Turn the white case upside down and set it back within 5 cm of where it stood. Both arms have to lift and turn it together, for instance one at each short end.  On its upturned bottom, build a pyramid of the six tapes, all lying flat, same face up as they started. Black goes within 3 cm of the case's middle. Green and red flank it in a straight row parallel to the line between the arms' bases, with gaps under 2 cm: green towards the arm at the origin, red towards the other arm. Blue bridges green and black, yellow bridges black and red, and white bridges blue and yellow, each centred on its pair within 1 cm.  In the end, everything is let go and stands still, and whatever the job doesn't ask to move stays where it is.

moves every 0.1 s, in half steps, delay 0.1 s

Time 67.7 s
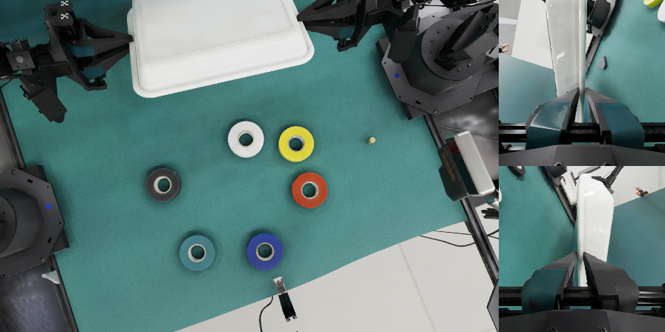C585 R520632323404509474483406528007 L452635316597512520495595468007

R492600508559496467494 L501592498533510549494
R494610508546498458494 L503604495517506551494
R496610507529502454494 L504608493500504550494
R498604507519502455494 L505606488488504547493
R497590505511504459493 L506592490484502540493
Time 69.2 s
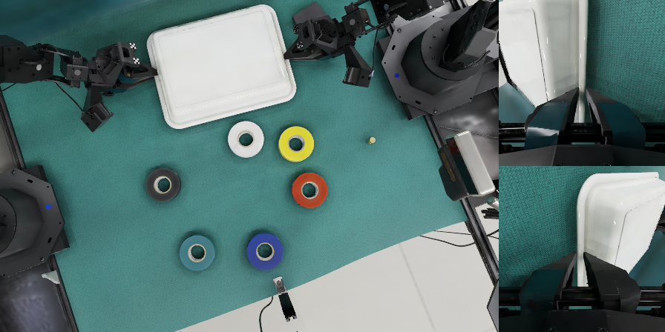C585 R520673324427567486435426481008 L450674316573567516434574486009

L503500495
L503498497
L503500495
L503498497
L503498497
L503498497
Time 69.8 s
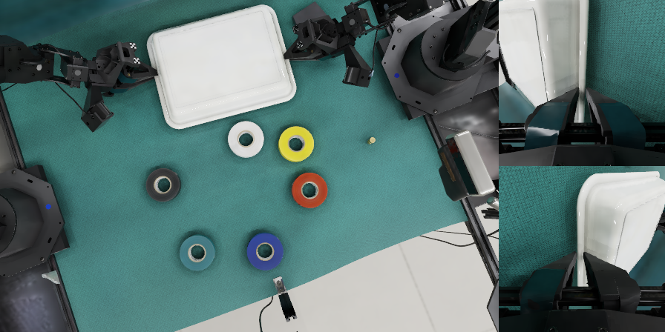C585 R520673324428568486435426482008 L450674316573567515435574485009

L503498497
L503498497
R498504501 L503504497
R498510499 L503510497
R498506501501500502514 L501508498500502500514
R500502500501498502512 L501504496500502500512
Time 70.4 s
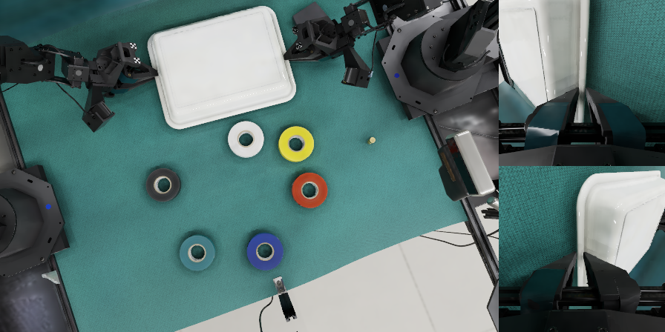C585 R520674324428568486434427482009 L450675316572567516435574483009

R504492501501500502514 L497496497502502499513
R509486502501500504507 L499492488502506499506
R509468504503502510505 L494470487506506498505
R510452506504502515500 L487448485512504497500
R514430506499516517500 L489432460505476496500
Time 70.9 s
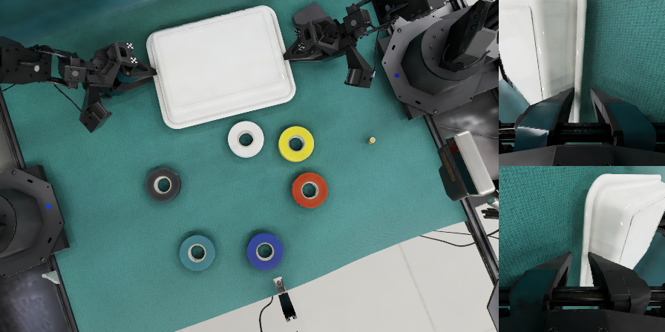C585 R520670323425565486438425479022 L449672315573566516436575482022

R520414505493528519500 L489428432495450497500
R528412496477542513522 L497454409479434498521
R528416488463548510522 L501478402468428499521
R522420467438554503513 L499500407457426502513
R516426448418556496500 L495506410451426502500
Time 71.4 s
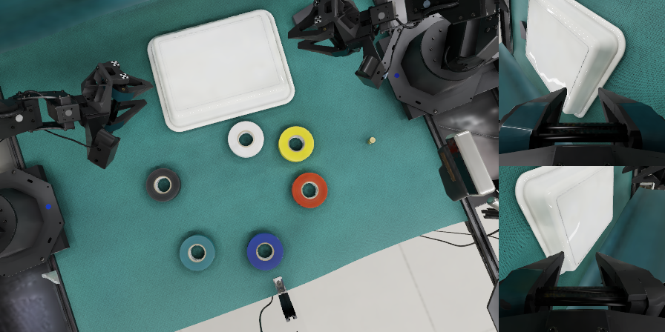C585 R521651323416554498446416509043 L451660299565567536454573449043

R506444426409554478500 L494512414443426506500
R498464413405552465500 L496514412438426507500
R498486405411550448500 L497518409430424509500
R498498405419550440500 L504512410424422511500
R498510413437544439500 L506514417432434515500
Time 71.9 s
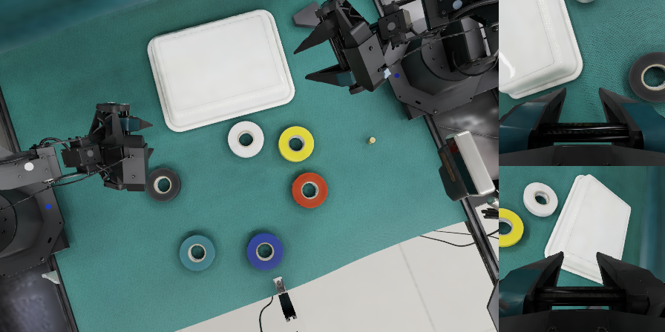C585 R522641306427568489451460577044 L452662278542585531498535406044

R500516421452538441500 L504520426439448519500
R500516442471526456500 L502518449459466518500
R501516460483516469500 L500516469473480516500
R499510484493508483500 L499510490488492510500
R499506496498504492500 L497506503496500507500
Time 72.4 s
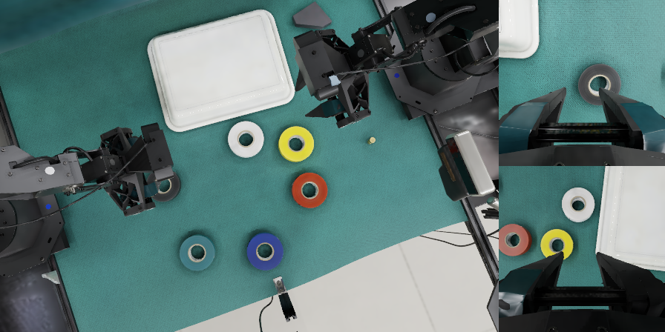C585 R523645292452585480464501593044 L453666263526596508530500405044

R497500503 L496504509
R497500505 L497502511503504503500
R497502505 L497502513505506503500
R497500505 L496502514505506503500
R497500505 L497502511503504503500
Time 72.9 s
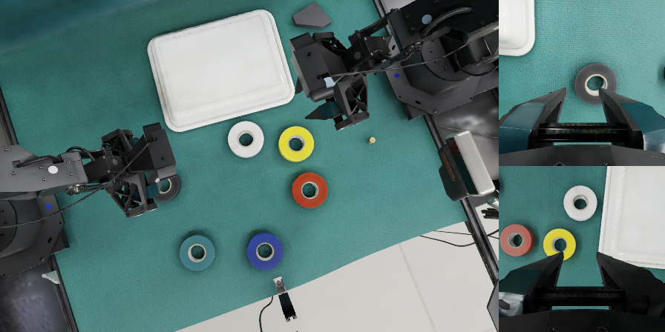C585 R523645291453586480465502593044 L453666263525596508530499405044

R499502504 L497500511
R499502504 L496502507
L497500505
hold
hold
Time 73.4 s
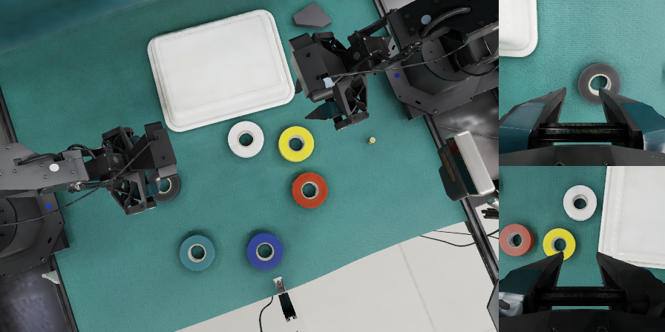C585 R523645292453586481465502594044 L452666264524597508529501404044

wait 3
L499524496
L502546493
L497562490
L490566488
L491544490
L491524490
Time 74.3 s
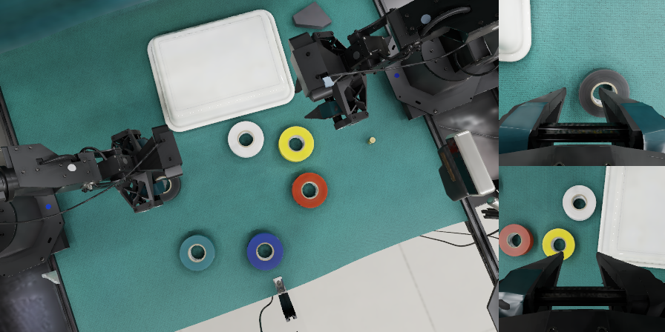C585 R523645292453586481465501594044 L453675264525596509530501404044

L491512490
L490510488
L490508488
L490506488
L493506491499500502460
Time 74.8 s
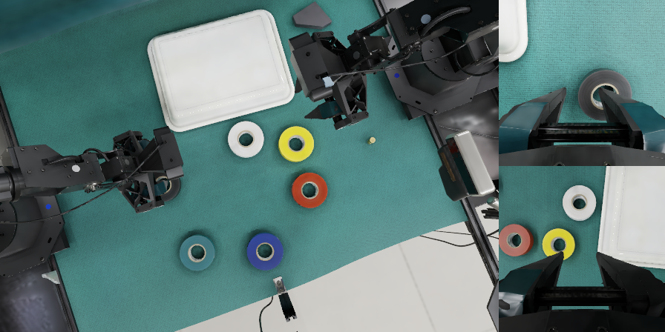C585 R523645292453586481465501594044 L453677264525597509529501404044

L496504495500500500460
L497502497500500500470
L498502499500500500480
L498500499500500500480
L496502499501500502480
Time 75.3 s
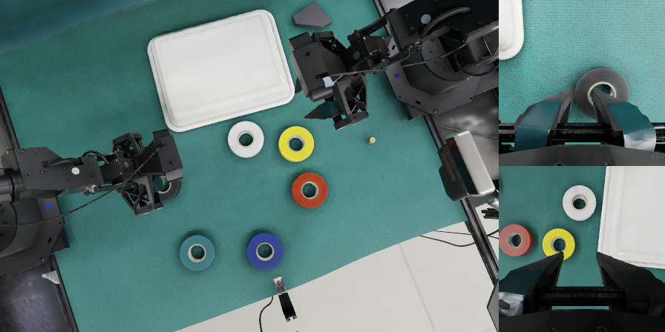C585 R523645292453586481465501594044 L453677263525596508529501404021

L498474501
L498446499
R502508491501498498500 L506412507
R503514482501494498500 L519392515500496494490
R507528459502486493500 L540396559502486493490
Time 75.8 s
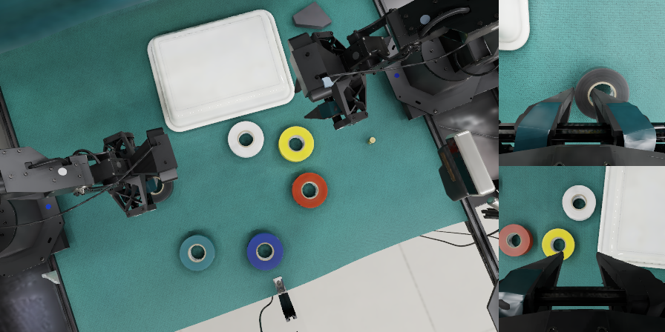C585 R523646291453586481464501593044 L451667263521597508529501404021

R511538437504478491500 L558404602502474493490
R512544426507474488500 L568430639503468495490
R514546423508474485500 L572452652503468495490
R514548425508476485500 L575470655501470496490
R516548425508476485500 L576476657503472495490
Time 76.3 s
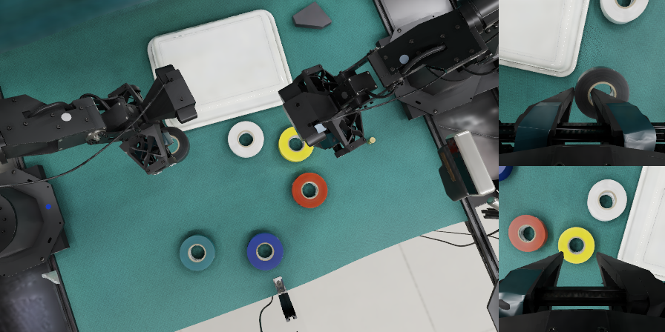C585 R524654279464591479451501587044 L462656284520597512546501411021

R515548429508478485500 L575482655503476495490
R515546429508478485500 L575486653505478495490
R516540437507480488500 L564488638505482495490
R513534444506482492500 L555488622505486495490
R512524461505488495500 L540484589505490495490
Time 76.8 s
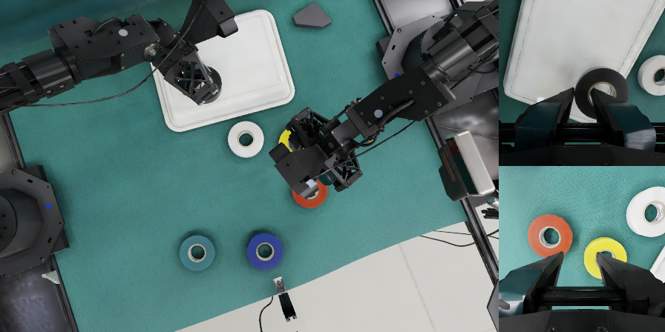C585 R526663265476595480439501579044 L476659313517597514559501420021

R511514472503492497500 L531480564504494493490
R508506485 L520474540506496492490
R506502492 L511472526507498494490
R507500496 L510470520505498495490
R505498496 L509468518504498493490
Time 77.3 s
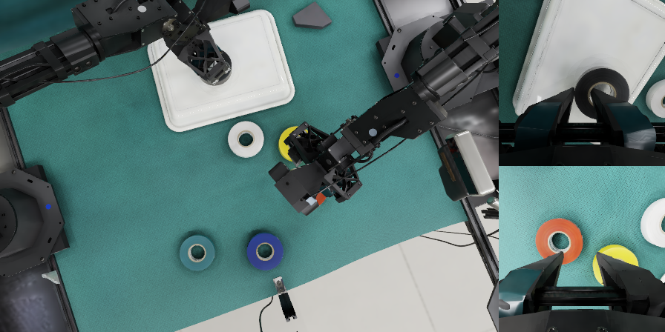C585 R527666261479596481435501576044 L480661320516598514562501421021

R505498496 L509468518506498492490
R505498496 L509470516507498494490
R505498496 L505472517505498495490
R504498499 L503476512503500495490
L500484506
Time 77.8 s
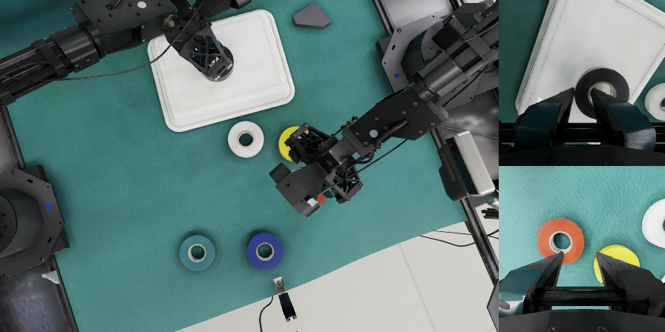C585 R527666261479596481435501576044 L480659322518597516563501422021

L501486504
L502488501
L501494498
L501494498
hold
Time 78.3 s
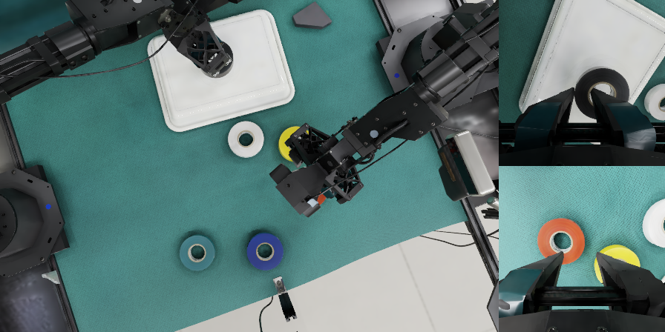C585 R527666260479596481435501576044 L480657323519597516562501422021

hold
L499504498
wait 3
R500526494 L500520508
R496548487 L501542516
R494564485 L501554516
R493568490 L501562516
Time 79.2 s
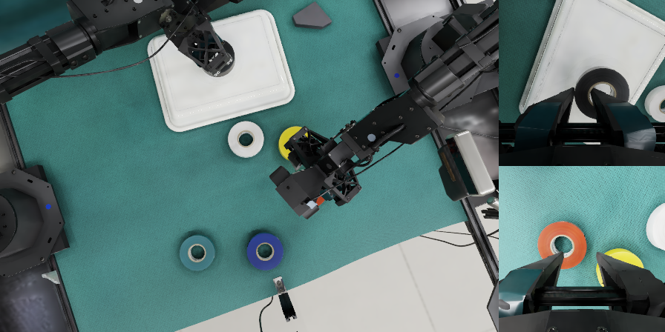C585 R527671259478595480435501576044 L481659324521596517562501421021

R496548495 L499548511
R498526499 L495534505
R499514502 L497522503
R501510502 L497518503
R501510502 L497518503
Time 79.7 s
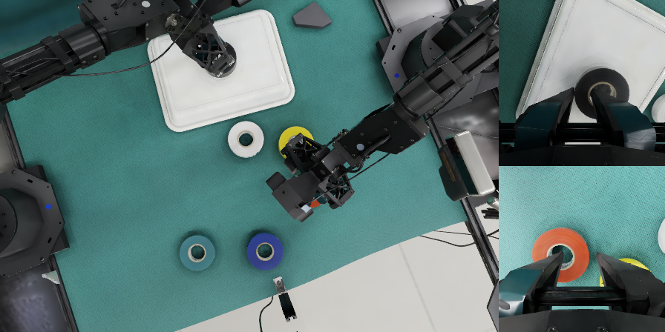C585 R526675258478596480435501576044 L482663325521596517562501421021

R501510502 L494520502
R501508502502500499460 L495514504499498502524
R501504502502498499460 L497508503501498502524
R500502500500498500470 L498506501500498500520
R500500500500500500479
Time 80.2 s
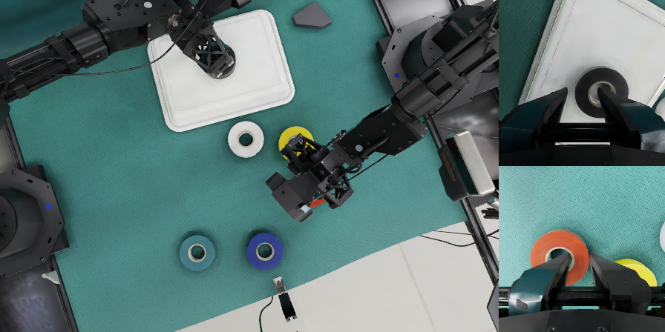C585 R526676258479596481434501576023 L481665326520597517562501422044

R500500500499500498479
R498500501500500500479
R500500500
R498472501 L499474496502500499500
R500444500 L499446498503502497500
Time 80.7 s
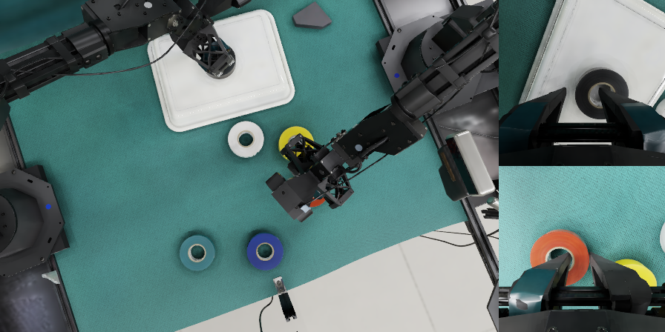C585 R526676258479596481434501575023 L481665326520597517563501422044

R499416502 L492432471503504497500
R490396503495502505490 L489424447505508495500
R492400540495512505490 L478446400503516495500
R490404576495522505490 L475468361503522495500
R486428612497534503490 L478484342503528495500
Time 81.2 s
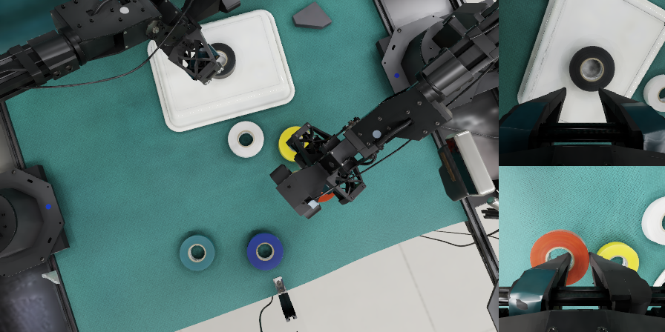C585 R527660264479596482438501578023 L476655313522596517559501419044

R487452630499540502490 L480494335503532495500
R484472635501544502490 L481502337503534495500
R480480635499546502490 L483508336503536495500
R472488635501548502490 L485514338503540497500
R467490634501550502490 L490518339503542497500
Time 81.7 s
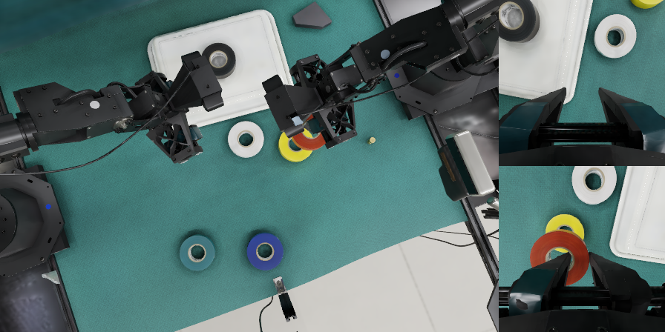C585 R524654290474596489463501593023 L473655282529595513540501408044

R462494631501550502490 L492524340501544498500
R458498630499550502490 L494528340501546496500
R450500626499546502490 L498532340499546498500
R441500623499542502490 L502536344499548498500
R443502606501534504490 L504538366500540500500
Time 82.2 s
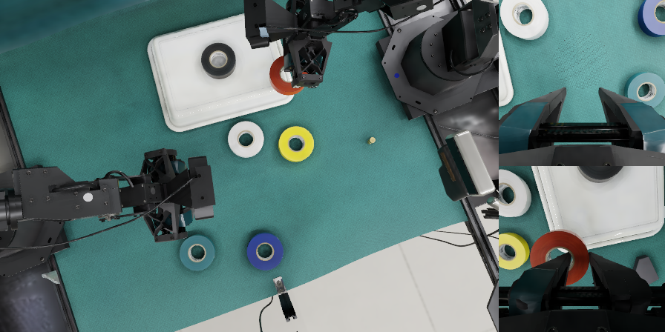C585 R515655320473596499502501600022 L473660245536593503504501400044

R446502590501528504490 L503542385500534500500
R457500562501518504490 L499538421501524502500
R468498540501512504490 L495534447501516504500
R477494523501506504490 L495524474501508504500
R485492513 L492518488
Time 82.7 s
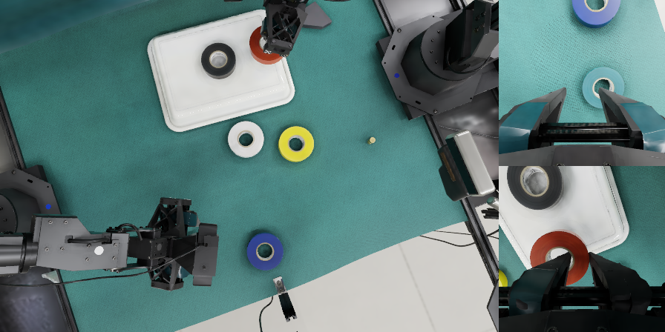C585 R509657332473596503515501599022 L475664230537593497488501401044

R488490508 L492514494
R490490507 L492514494
R490490507 L492514494
R490490507 L492512494
R491492505 L492510494
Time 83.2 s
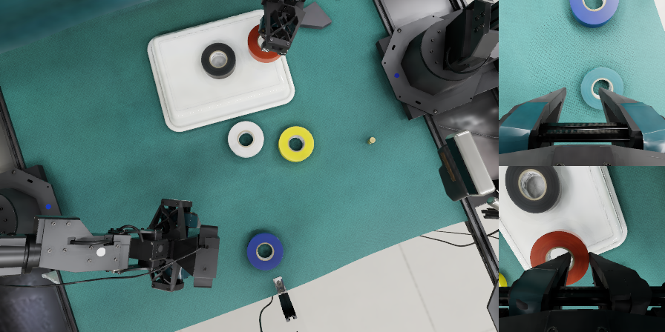C585 R509657333473596504516501599022 L475665229537593497488501401044

R495494504 L495506495
R496496501 L498504499
L498502501
hold
hold
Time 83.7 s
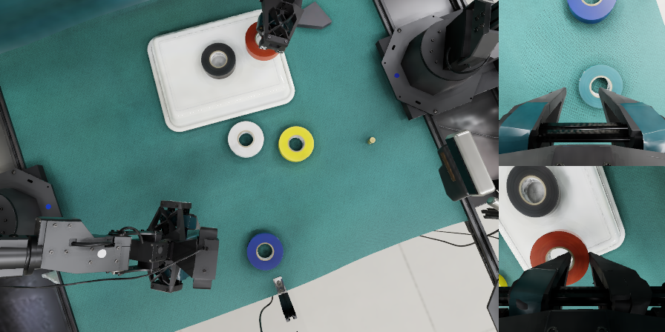C585 R508656334472596504516501599022 L474666229536593497487501401044

hold
R492522502 L501522496
R483542505 L500546492
R479550506 L498560492
R479546506 L498560494
R488528501 L499538496
R493512498 L498518499
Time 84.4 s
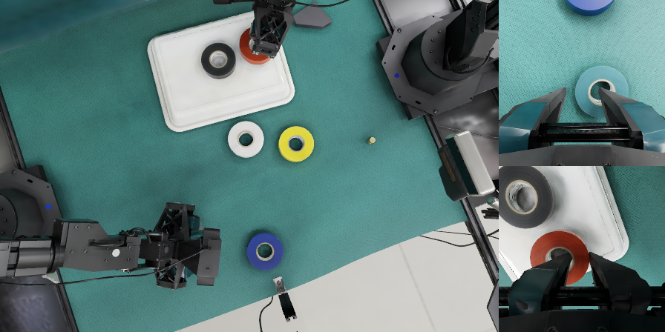C585 R504664335472596504517501599022 L474676228536593497487501401044

L498504499
hold
hold
hold
R499500498500500500523 L498502499501502502460
R499500498500500500523 L498502499500502500460
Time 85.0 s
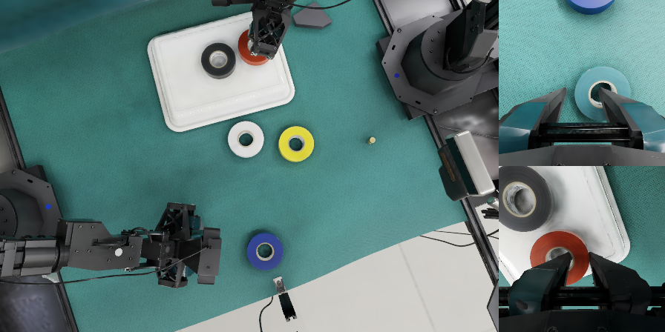C585 R504665335472596504517501599024 L474677227536593497487501401037

R502500499500500500519 L500500500500502500470
L501500504500500500479
L501500502500500500479
L501500502500498500479
hold
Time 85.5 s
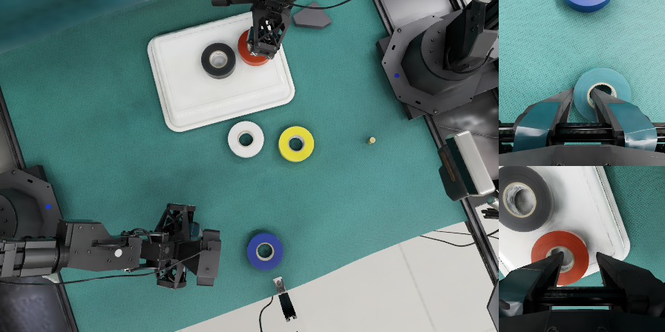C585 R504665335471596504517501599044 L474677227536593496486502401022

R500472500501500502500 L502470501
R500444500500500506500 L501444502
R502432491500496506500 L505412509
R503436482501494504500 L512394513498496494490
R512456455501486502500 L508396558500482494490
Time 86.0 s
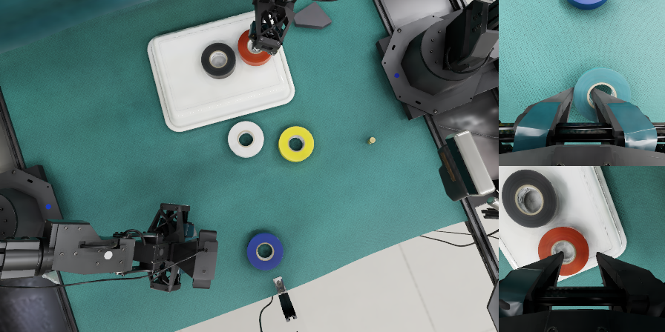C585 R505658334470595504516501599044 L471670228533594497486501401022

R520470430501478502500 L502406601500468494490
R525488414501472502500 L496428638500458494490
R533502410499472498500 L493446652500454494490
R536510413501472498500 L492462654500452494490
R536514415499470498500 L490470655502452493490
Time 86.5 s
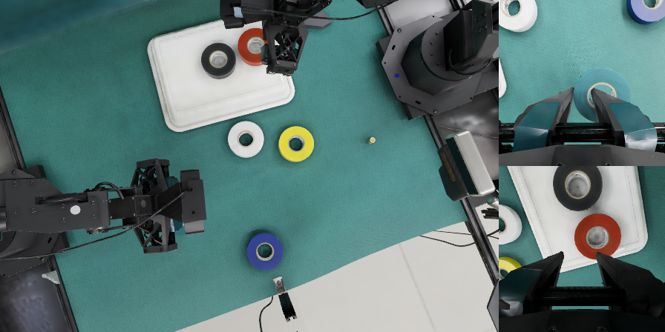C585 R508654319469595499500501600044 L469657251533594505512501401022

R534516415499470498500 L490474655502454493490
R535520417499470498500 L488478657503454495490
R535522417502470499500 L488484657503456495490
R535526417502470499500 L488488657503458495490
R535530419501470498500 L486492658503460497490
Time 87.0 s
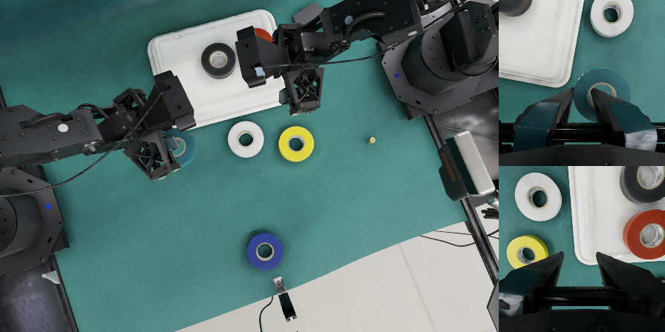C585 R514658301471595493478501598044 L464655283530594516545501410022

R535536424501470498500 L486494656503462497490
R530540437501476496500 L489496638503468497490
R529542448501480496500 L491496621503474497490
R522534467501486496500 L495494587503482497490
R519528478503490495500 L498492561503488497490
